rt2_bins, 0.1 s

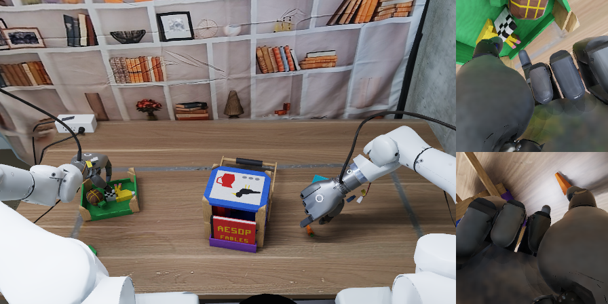R 480 -212 58, 34 2 -94, 7 -100 0, 32, tips -61 -143 232, -59 -185 231, -28 -136 138, -7 -141 132, 7 -152 120. L 636 404 77, 8 2 -100, 96 28 8, 29, tips -64 148 221, -64 185 220, -32 148 126, -15 158 120, 5 162 111. Camera -182 47 963, 73 -2 -68, -4 -100 -1

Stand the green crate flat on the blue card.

0 128 128 128 128 128 128 165 128 128 128 128 128 128 128 128 128 128 128 128 128 128 128 128 128 126 128 128 128 170 128 128 128 128 128 128 128 128 128 128 128 128 128 128 128
